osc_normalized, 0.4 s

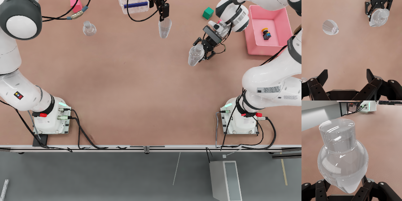R 324 -302 59, -49 65 -58, 80 59 -1, 70. L 363 -50 360, 0 1 -100, -86 -50 -1, 89. Camera -296 -15 1035, 33 -1 -94, 0 -100 1

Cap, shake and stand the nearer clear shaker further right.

[0.002, 0.001, 0.001, 0.000, 0.000, 0.000, 0.25, 0.005, -0.010, -0.002, -0.007, -0.001, 0.001, -0.99]
